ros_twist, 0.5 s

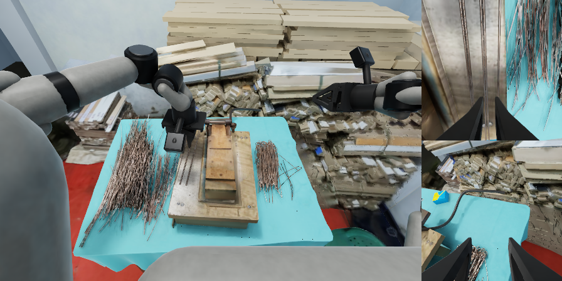R 542 -236 212, 73 46 -51, 38 -89 -26, 37. L 465 128 114, -1 1 -100, 13 99 1, 12. Base. Camera 64 60 530, 70 0 -71, 0 -100 0

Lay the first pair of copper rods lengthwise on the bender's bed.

right_twist: {linear: {x: 0.000, y: 0.000, z: 0.000}, angular: {x: 0.00, y: 0.00, z: 0.00}}
right_gripper: {position: 0.036}
left_twist: {linear: {x: 0.006, y: -0.005, z: -0.003}, angular: {x: 0.00, y: -0.01, z: 0.00}}
left_gripper: {position: 0.012}
cmd_vel: {linear: {x: 0.000, y: 0.000}, angular: {z: 0.000}}
